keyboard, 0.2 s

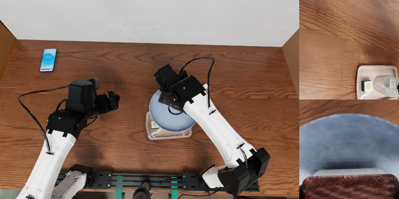R 119 682 287, 16 94 31, 90 -1 -44, 75. L -158 680 291, 30 76 58, 90 -42 8, 95. Camera 919, 1 92 40, 100 -1 0

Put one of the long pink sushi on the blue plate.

R> f4 x10 L> r1 w1
